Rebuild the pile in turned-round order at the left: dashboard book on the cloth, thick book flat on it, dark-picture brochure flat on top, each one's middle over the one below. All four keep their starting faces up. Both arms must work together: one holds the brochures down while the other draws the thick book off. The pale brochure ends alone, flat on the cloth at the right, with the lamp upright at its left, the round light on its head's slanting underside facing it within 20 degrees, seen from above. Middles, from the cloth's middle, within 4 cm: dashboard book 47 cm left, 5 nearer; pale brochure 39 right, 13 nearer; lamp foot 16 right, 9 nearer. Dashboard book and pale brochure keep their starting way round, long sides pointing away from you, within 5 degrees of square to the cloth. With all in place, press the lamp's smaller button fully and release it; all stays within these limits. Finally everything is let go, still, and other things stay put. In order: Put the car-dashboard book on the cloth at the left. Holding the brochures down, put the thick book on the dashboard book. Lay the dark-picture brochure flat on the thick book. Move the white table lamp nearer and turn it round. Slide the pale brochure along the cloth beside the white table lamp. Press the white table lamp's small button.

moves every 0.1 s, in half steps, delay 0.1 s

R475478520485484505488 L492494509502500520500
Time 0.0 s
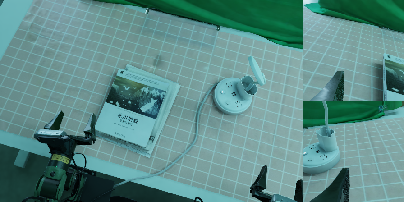C572 R594717264534522591593509463100 L444719310519522596597479485100

R451456538468468512488 L486488517506498540500
R426440560458456513481 L483480526508500554500
R417440571453452510486 L482472530510500560500
R405458581449450505481 L485470534508504562500
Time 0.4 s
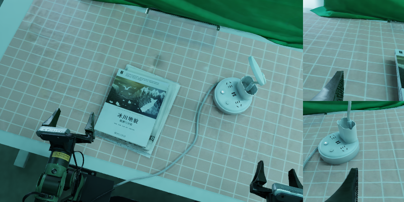C572 R586710270516539591597510478081 L442719312515524596599499485100

R396470586448452501487 L487472533508506562500
R387488584449454499482 L489476534506508561500
R382498581452456494487 L490478536504508561500
R374514573455458490483 L493484540504512561500
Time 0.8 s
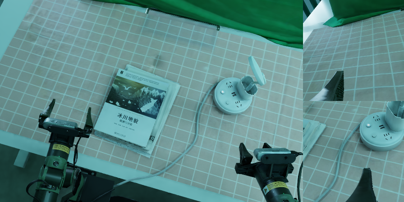C572 R569704284491563577599510503058 L440716317508526596593533483100

R367524565457458490489 L496486541501514560500
R363538552461460487485 L498490542501516560500
R362546541462462486489 L501494544501518558500
R360554528464464486486 L503500543498522557500
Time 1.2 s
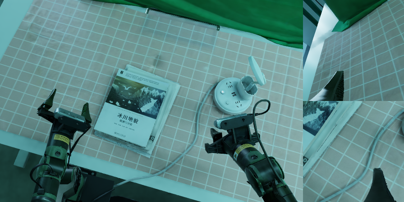C572 R547709295480581556597507524039 L439716323506529595575562476100

R362558519468466485491 L503504545498524557500
R363566504470466482487 L503510545498526555500
R365572495471468481491 L504514547498526555500
R371578480473470481488 L506520546497530553500
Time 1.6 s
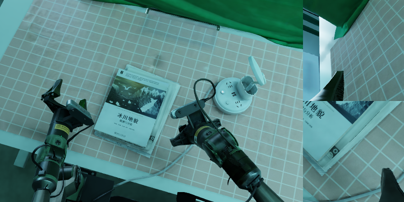C572 R524718299479591536591505542024 L439718329508534594547581466100

R375582473473470481491 L505526544497532551500
R382588460475472480490 L505532544495534547495
R386590455477472480493 L508538541495538545495
R393594442479472479488 L508544539497540545500
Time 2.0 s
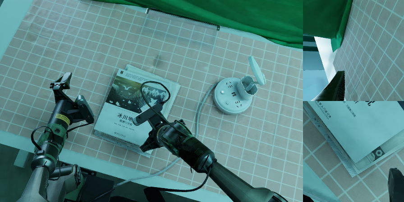C572 R503732295484597520582502557010 L440724336514541590515589457097

R397594435479472479492 L508550535498544542500
R434564453485482486500 L507532525500530527500
R469534474491492492500 L505514515502516512500
R493510490 L500500508501506504500
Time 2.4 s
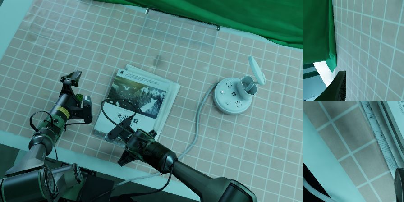C572 R488745286491599509574500568000 L442732340522548585487588454096

L498498507
L498498507
L498498507
L497498505
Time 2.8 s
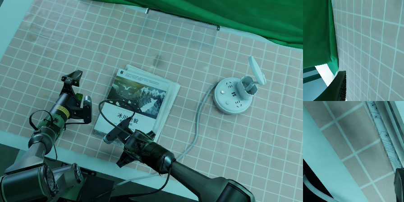C572 R487745286491599509573500568000 L442732340523548584485588454096

R502504499
hold
hold
hold
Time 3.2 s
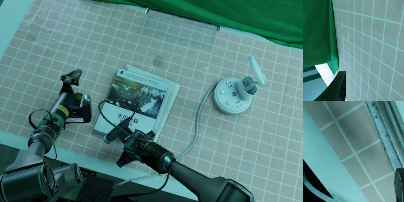C572 R487745286492599508573500568000 L442731341523548585486588454096

hold
R499518498
R501534498499500498500
R503550497
R502558499
R492540509
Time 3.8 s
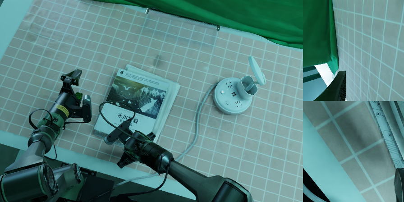C572 R488750285493600507573500568000 L442731341523548585486588454096

R484520517
R494506527
R507498536
R524496539
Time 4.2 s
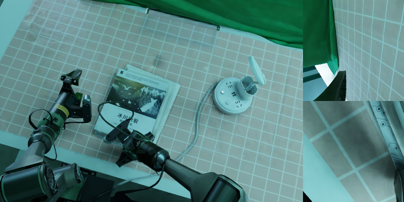C572 R487754287493599507574500568000 L442731341523548585486588454096

R531498541
R540500549
R547500559
R551500566505502496500
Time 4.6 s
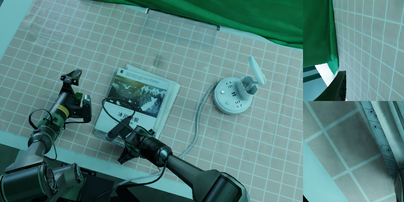C572 R488754289491600505573503568000 L442731341523548585486588454096

R551500566505502496500
R549500565505502496500
R546502563506502498500
R535504554506502498500
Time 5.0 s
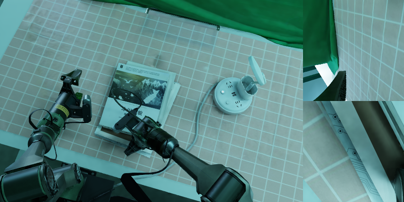C572 R493754295492600505573503568000 L442731341523548585486588454096

R524504545506500498500
R526494525506500498500
R533486511506500498500
R539462503506502498500
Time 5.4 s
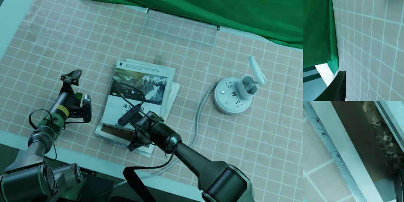C572 R495753298492600504573503568000 L442731341523548585486588454096

R539438497506502498500
R557434516511520503526
R581444534515540508526
R569468534512534507518
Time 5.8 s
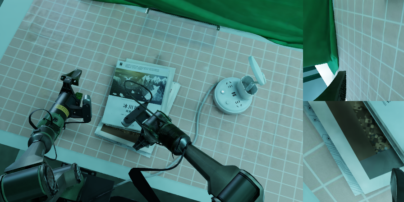C572 R502746298492599507577502564015 L442731341523548585486588454096

R539482526511520503500
R512488513509506502500
R504490505506500500500
R502490506
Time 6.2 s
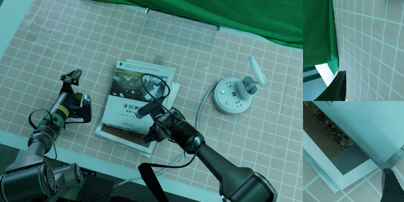C572 R509744301492599511585501553024 L442731341523548585486588454096

R502490506506498500500
R501492504
R501494502
hold
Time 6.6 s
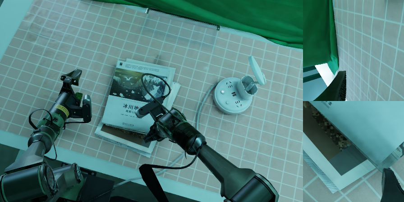C572 R509743302491599513585500553024 L442731341523548585486588454096

hold
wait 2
R485500484503504503500 L501498498502502499500
R470500469509508508500 L503494495502504499500
R473500473508508506500 L502494493502506499500
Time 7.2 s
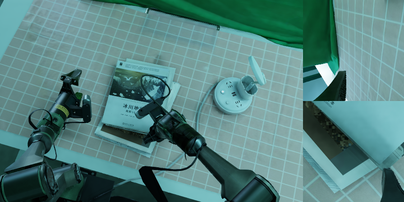C572 R508743300491599515585500552024 L442731341524548585486588455096

R483498486506506505500 L502496491502506499500
R496510499 L502494491502508501500
R501524502 L501494489502508501500
R501536504 L503494489502508501500
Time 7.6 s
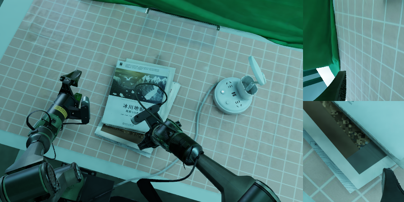C572 R505743297489598518586501550024 L442731340527547584484588455096

R501542504 L503494489502508501500
R497534511 L503494489502508501500
R493526519 L502496487502508499500
R476516530497506497500 L504496486502508499500
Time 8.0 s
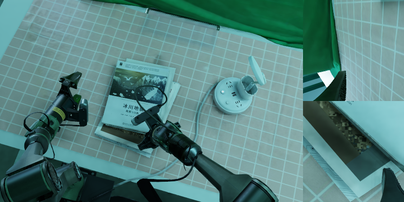C572 R504747298488597519586501550024 L441731338530547583482588456096

R458508542498510499500 L506496484502508499500
R450506542498516499500 L506500484500508500500
R446506541500518500500 L505500482498508501500
R445506540500520500500 L507502481498508499500
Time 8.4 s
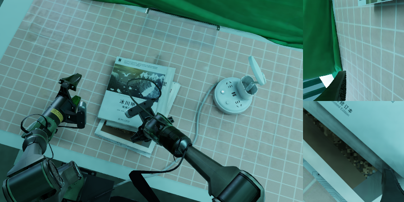C572 R498748304490598518589501545024 L442730337534547582480588458096

R444506538500520500500 L506502479498508499500
R446506537499520498500 L508502479498508499500
R446506537499522498500 L508504479498508499500
R466506527499514498500 L507502483498506501500
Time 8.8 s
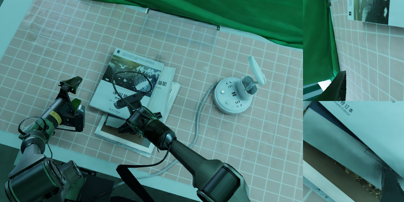C572 R489748309492598520594501535025 L442731334537548579479588457096

R486506515500508500500 L505502490
R498506509 L504502493
R500506506 L503500495
R500506506 L503500495
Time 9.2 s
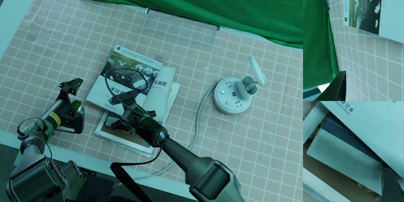C572 R486748311493598520595501531025 L442731333539549578477587457096

R500506506 L503500495
R500506506 L503502495
R499506504 L503502497
R501506504
R502504501
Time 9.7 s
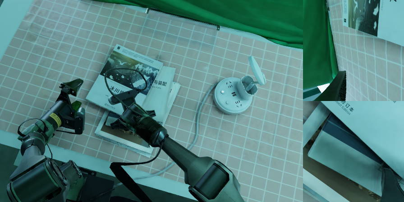C572 R485748311493598520595501531025 L443731332539549578477587457096

R502504501
R502504501
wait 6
R508490479 L511522495498490501500
R515478458 L524544491496478499500
R539466449 L529560487494470502500
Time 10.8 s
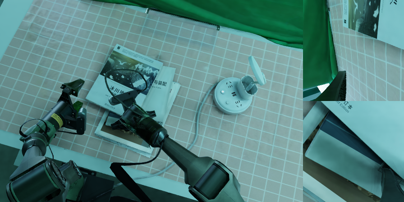C572 R486749311493598520595501530025 L445733332538548579479588456096

R561462446 L524560491494468502500
R541464463 L508548493495472504500
R533466507505506509500 L497534503499480502500
R537472545507514515500 L496520514506490500500
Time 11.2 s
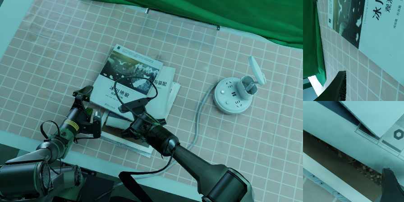C572 R494747304494598520595500530025 L449741330526551582485586451096

R547474567510518518494 L507508538512498498500
R549474573510520520494 L515500558514500498500
R547474572511518522493 L519496571513500496500
R542474569513518521500 L520494582513500496500
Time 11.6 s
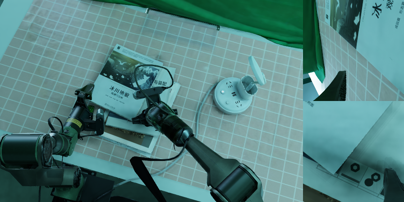C572 R503746316490596526598505520020 L450744335524548584487588454096

R542474571513518521494 L516478554511502501480
R542474571515518521495 L510462526509502508480
R542476571516518520494 L505454503505504511470
R542482571516516518495 L504444501508504512479
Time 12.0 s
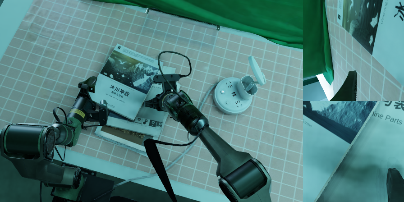C572 R512745330484592535599514510014 L452742341523546586485589457072

R542484571516516518495 L504442507512502505470
R543488573515516516500 L506444513513502500479
R541492573517516516500 L505442517516502497470
R540492576517516516500 L506440521515502495479
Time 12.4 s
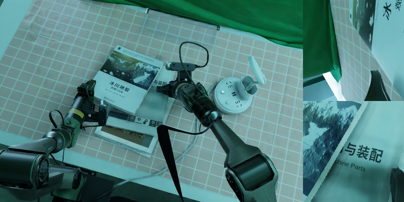C572 R521745342481587545598521501008 L452736340522545587481589459034

R541488580519514515492 L505456517513502496471
R541486580521514515492 L504472513511502497481
R522486554516510510500 L503478511510502499487
R504484528509504508500 L503480510507504504488
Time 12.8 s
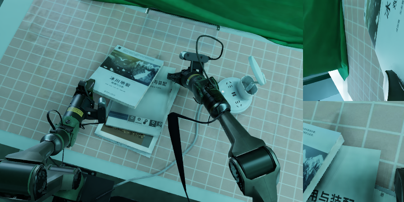C572 R529747355480581555596527495000 L452731341523540589485591462012

R490482509504500505500 L489458514506504505488
R486480502 L477434520506504505490
R485482500 L478444517
R485482500 L490460516
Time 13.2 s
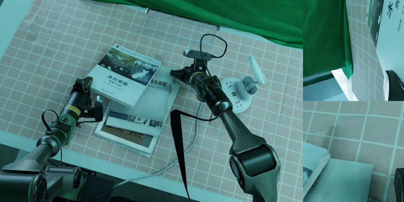C572 R531747357480580557596528494000 L450727342523541588483591462012

R487484500 L498470513508500498490
R491488498 L500472515510500497490
R494492495 L500470515510500499490
R496494495 L500470515510500499490
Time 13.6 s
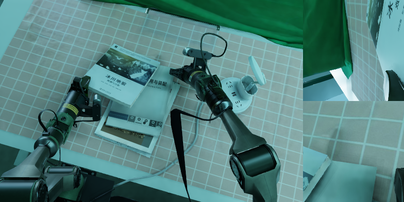C572 R530746357479579558595530494000 L450726342524542587482590461012

R497494497 L500472515510500497490
R499494498 L502476512508500498490
R500496500 L501480510507500496490
L502484508507498494490
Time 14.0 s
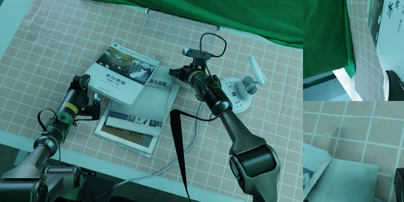C572 R529745357479579557595530494000 L449725343523542588480590462012

L504486505505498494490
L503488503505500494490
L503490503
L502494501
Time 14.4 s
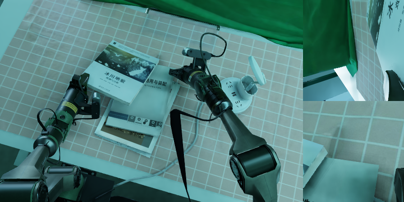C572 R529745357479579557595530494000 L449724343524540589482591464012

hold
hold
hold
hold
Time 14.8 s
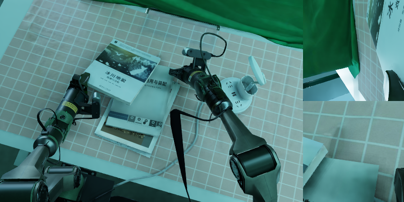C572 R529745357479579558595530494000 L450723343524539589482592465012

R500496500 L456498505502496499490
R500492500 L409496509502492499490
R500492500 L380496511504492499490
R500496500 L378502510501494498490
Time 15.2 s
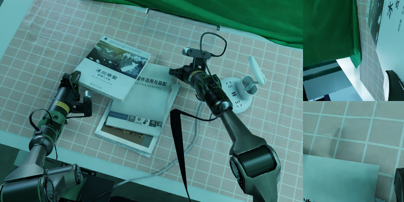C572 R529744357479579558595530494000 L440721345520537591483593466012

R498514501 L377510508501496498490
R499530502 L377518508501494496490
R499542502 L375528508501492496490
R498556501 L375536508501492496490
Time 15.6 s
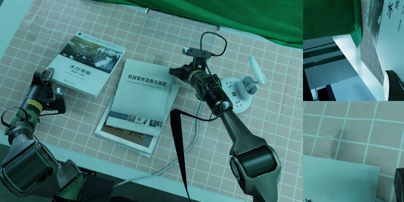C572 R529744358479578558595530495000 L418721347517534593485594469012

R485552500498500501500 L373546509501492496490
R471542502497498503500 L375554508501492496490
R460526512498494501500 L377558508501490496490
R454516522501490498500 L377560508503490495490
